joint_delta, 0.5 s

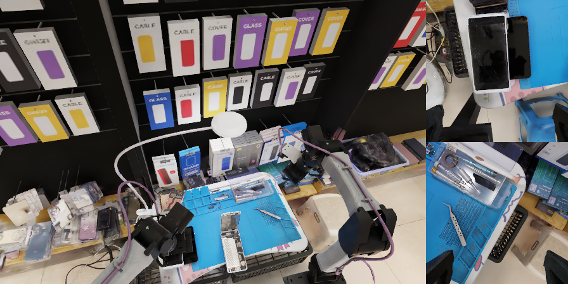R joints -6 87 86 -68 -11 -37, 339 -311 229, 37 15 -92, 54 -84 7, 72. L joints -48 67 67 -76 -12 -41, 171 173 205, 31 -3 -95, -10 -100 0, 90. Camera -139 99 1000, 66 -14 -74, -21 -98 0

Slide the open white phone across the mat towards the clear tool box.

R527568514513482392491 L357572480530480321500
